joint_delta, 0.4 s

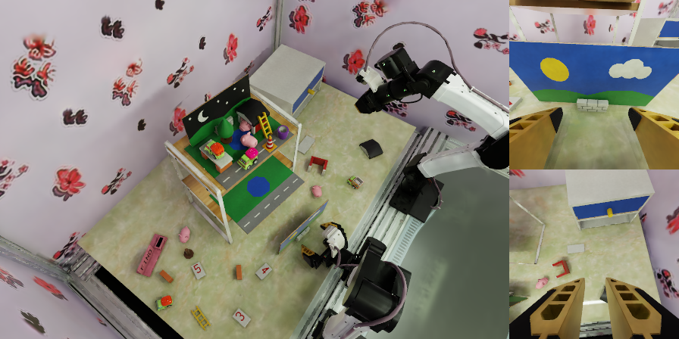R joints -7 62 68 -60 -1 -1, 272 -333 242, 58 -5 -81, -9 -100 0, 25. L joints -87 100 19 32 -68 -48, 175 62 47, 94 -17 -28, -17 -99 3, 89. Camera 119 448 1024, 31 -42 -86, -81 -59 0

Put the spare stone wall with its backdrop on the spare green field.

R500500500500500500501 L570613476751571641499
